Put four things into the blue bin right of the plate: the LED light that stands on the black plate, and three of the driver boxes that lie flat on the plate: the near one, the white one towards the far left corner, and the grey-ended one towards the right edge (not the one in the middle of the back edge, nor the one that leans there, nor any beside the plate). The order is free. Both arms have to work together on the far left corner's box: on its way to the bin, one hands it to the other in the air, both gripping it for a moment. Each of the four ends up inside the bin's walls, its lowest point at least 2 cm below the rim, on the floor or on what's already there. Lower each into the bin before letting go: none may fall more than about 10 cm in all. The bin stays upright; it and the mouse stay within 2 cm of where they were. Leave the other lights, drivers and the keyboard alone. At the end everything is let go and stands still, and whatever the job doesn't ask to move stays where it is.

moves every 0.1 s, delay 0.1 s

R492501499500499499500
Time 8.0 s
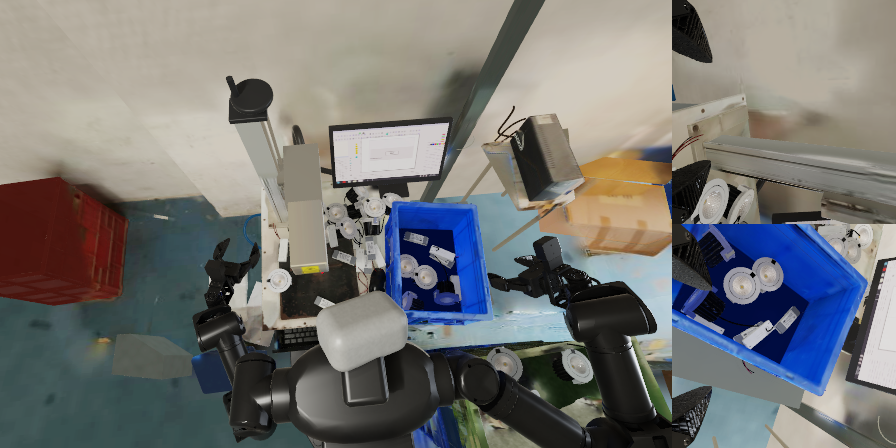C568 R614744312474584548589501545093e634696207 L413779349516530594599498484093e439768212

R485502498500498499500
R465505495500494498500
R451507493499491497500e504488510
R437509490499488496500e507480518
R434512488499488495500
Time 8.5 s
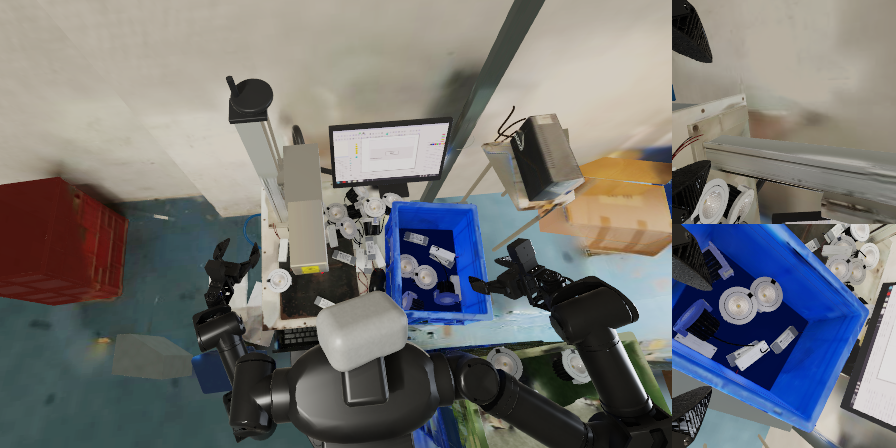C568 R598746310473585545585499553093e636694212 L413779349516530594599498484093e439768212

R429513486499486495500
R429513486499486495500
R429514485498486496500
R429515484498486496500
R429518483498485496500
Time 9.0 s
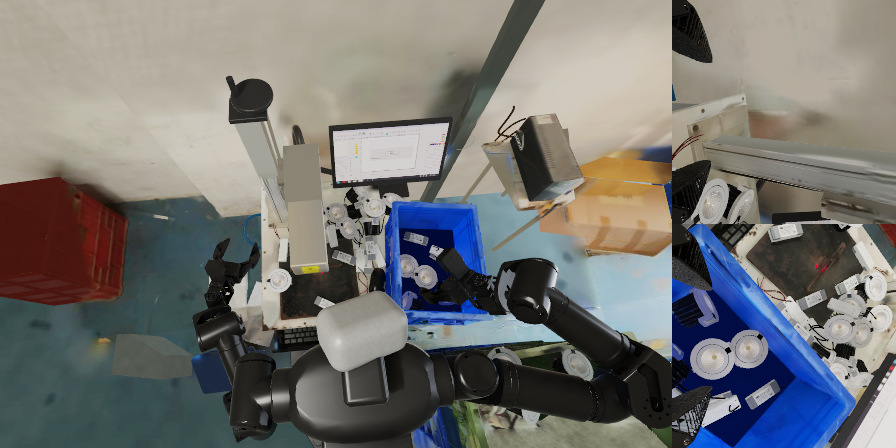C568 R561752306472588538571492570093e639689239 L413779349516530594599498484093e439768212

R428520481498485496500
R429524480497486497488
R431529478495487497488
R437538479495488496483
R442545479495489496489
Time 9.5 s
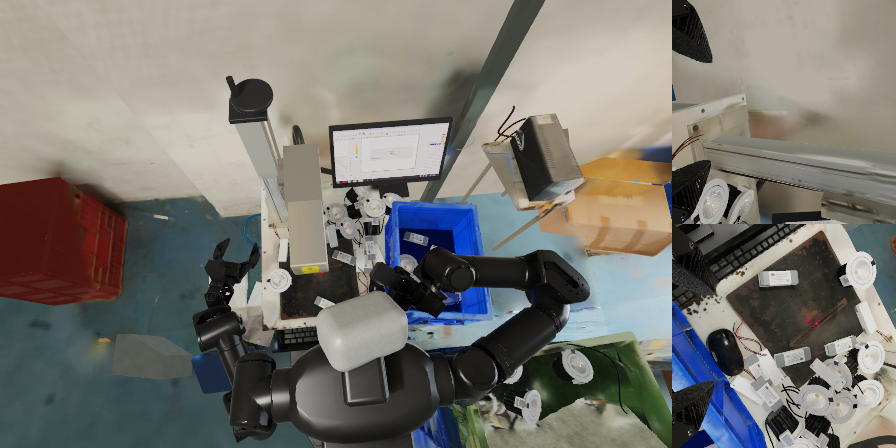C568 R525764300470591529552489585082e621705287 L413779349516530594599498484093e439768212

R447550480495492496486
R450552481495493495490e438520529
R453554483494495495486e440514523
R456553489495498495490
R464546496494501495492
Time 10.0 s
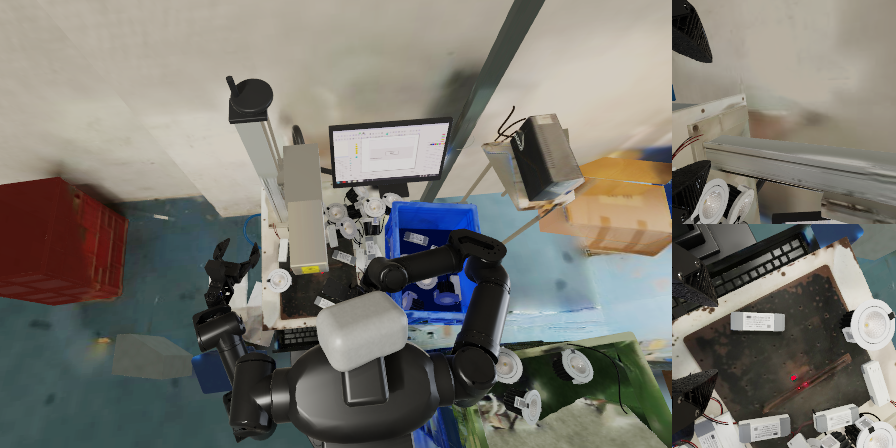C568 R497789292473595518540494591062e591718306 L413779349516530594599498484093e439768212

R471539500493502496500
R483527505495502497500
R494519502497501498500e489502501
R499510501e496499501
R500504501
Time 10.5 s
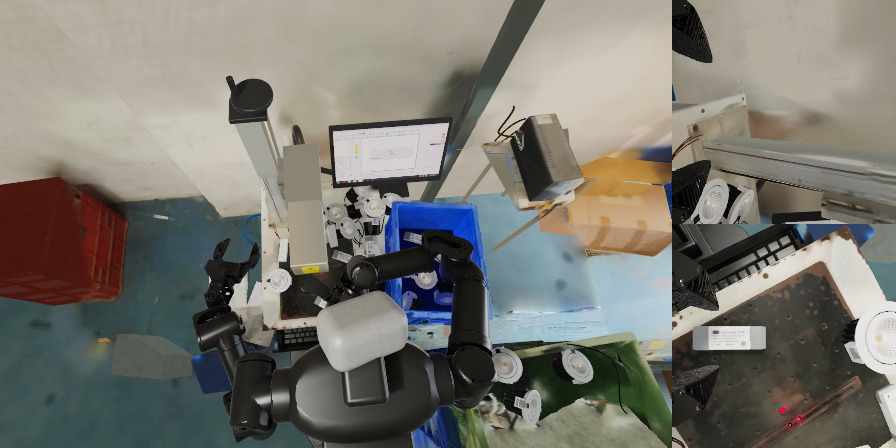C568 R487804292478597510542500591056e576724308 L413779349516530594599498484093e439768212

hold
hold
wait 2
R499507500
R498514500
R497524499
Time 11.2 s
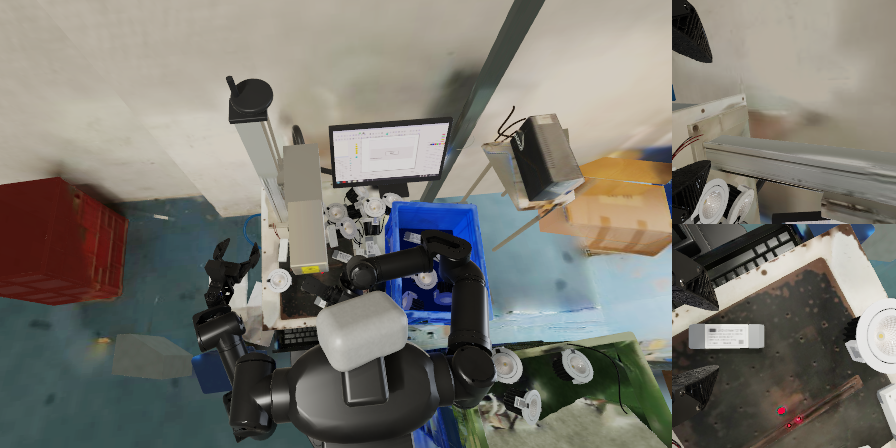C568 R486806293478597511542500591056e576725307 L413779349516530594599498484093e439768212

R497530499
R499525498
R499516498
R499508499500500500460
R500504499500500500460
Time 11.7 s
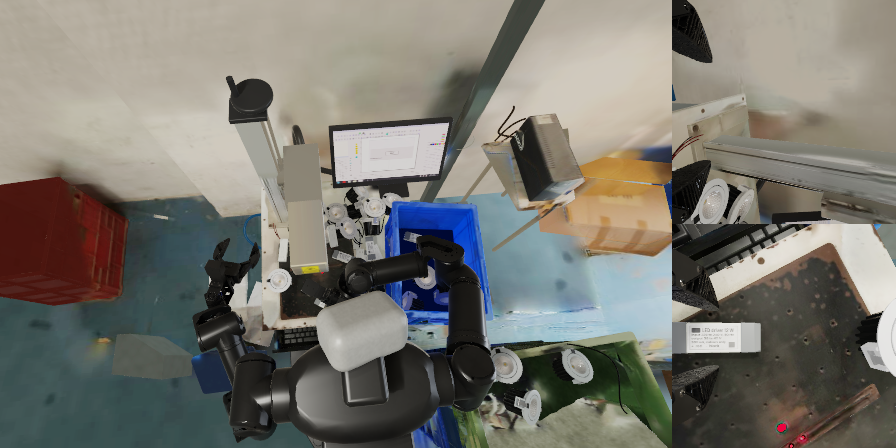C568 R485816293478597511542500591051e574730306 L413779349516530594599498484093e439768212

R500501499499500500466
R500500500499500500485
R500493500500500500485
R501486500500500500485
R499483500
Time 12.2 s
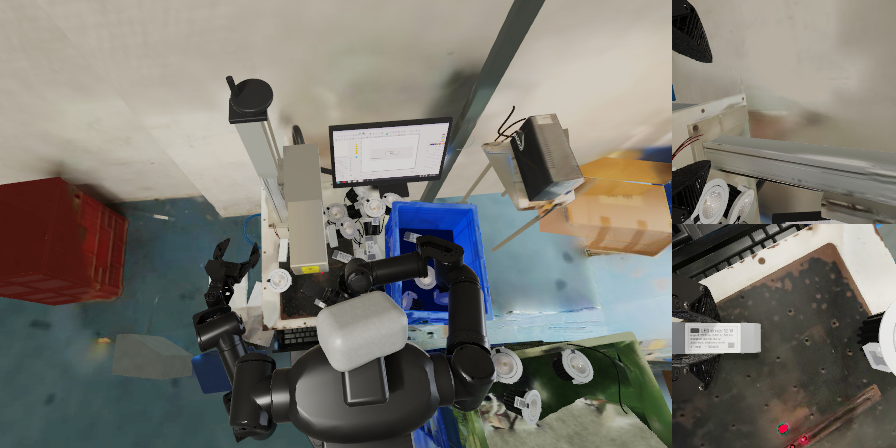C568 R485815293478597510542500591028e574729306 L413779349516530594599498484093e439768212

R500484501
R500490500
R499496501
hold
hold
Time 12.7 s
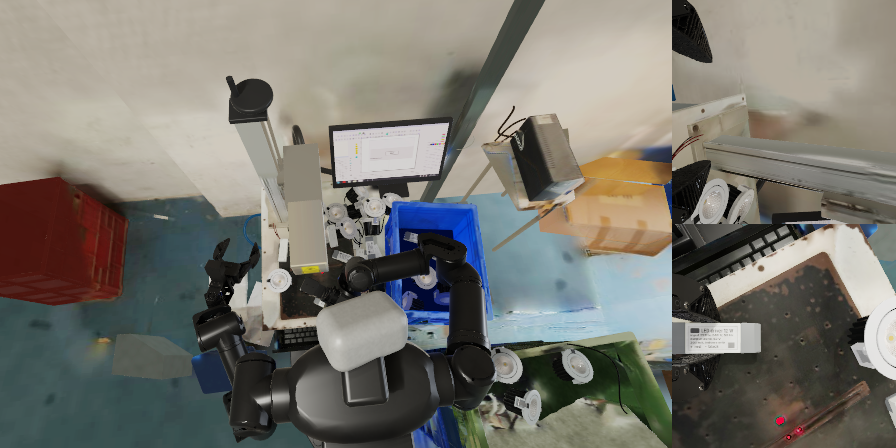C568 R485811293478597510542500591028e576727306 L413779349516530594599498484093e439768212

R505496503500499501490
R511493506499499503490
R524485515498499506490
R533477521496499509490
R538464529497499510490
R540454530498499509490
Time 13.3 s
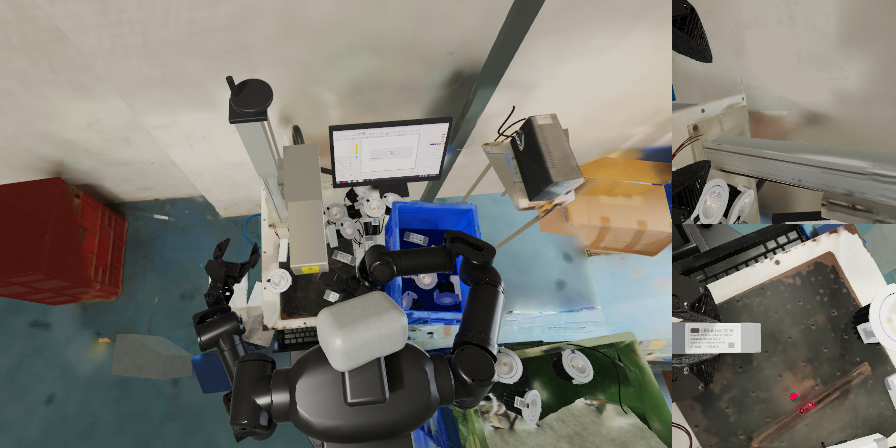C568 R496804298468595504539509592028e592721304 L413779349516530594599498484093e439768212

R534445531500498507490
R529441531501497505490
R525437529501496503490
R525437529502497502490
R528439531503497502490
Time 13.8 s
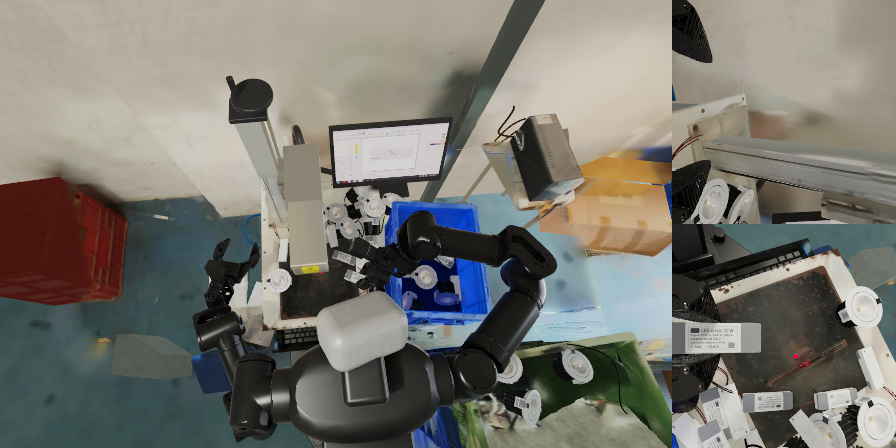C568 R514776310460591499532515594028e613704297 L413779349516530594599498484093e439768212

R533442531504497501490
R541454531504498500490e523471479
R548464529504498500490e528476472
R559482526505498498490
R562494524505497498490
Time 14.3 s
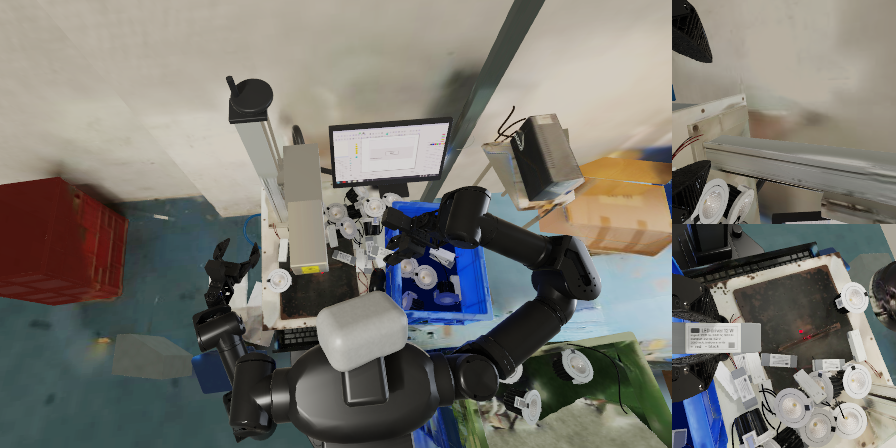C568 R536753324459591501526511596028e624691287 L413779349516530594599498484093e439768212

R563508522503497498490
R563519520502497498490
R552534517501496497490
R542543517501496496490
R527556515500496496490
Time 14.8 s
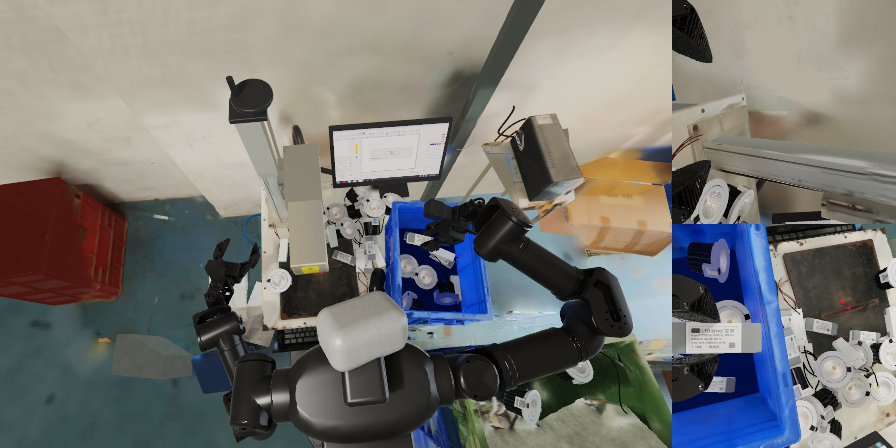C568 R565760336463593505518502598028e635693269 L413779349516530594599498484093e439768212

R517565516500496496490
R505570512499495496490
R500571510499495496490
R496566504499497498490
R497562500499499499490
